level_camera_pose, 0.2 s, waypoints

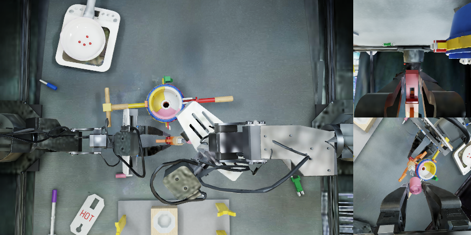R 35 603 -2, -35 94 1, -64 -24 73, 22. L -22 742 -8, 94 35 0, 0 0 100, 16. Camera 849, 0 100 7, 100 0 0
R509651250465594501436476573022 L494685248594535500500500600016

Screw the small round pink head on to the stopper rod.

R508652249465594501411467532010 L495685248594535500500500600002
